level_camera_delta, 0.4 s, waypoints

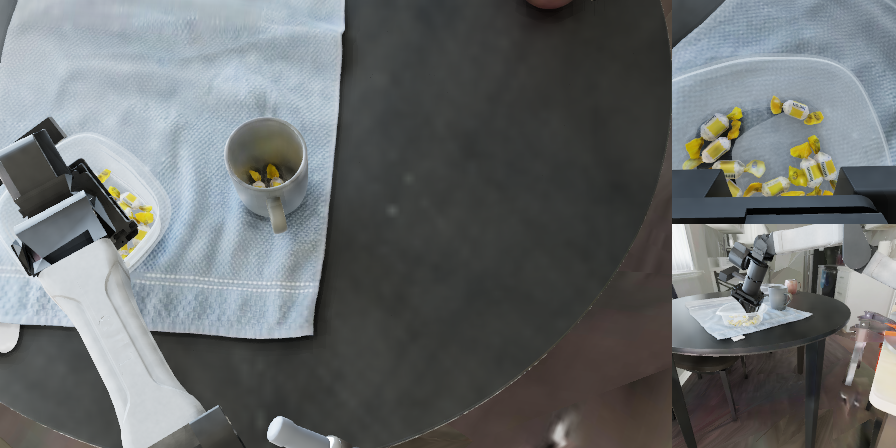R -254 978 359, -15 86 48, 80 -18 58, 27. Camera 1003, 0 93 36, 100 0 0

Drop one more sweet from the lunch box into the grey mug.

R500504501501501501501
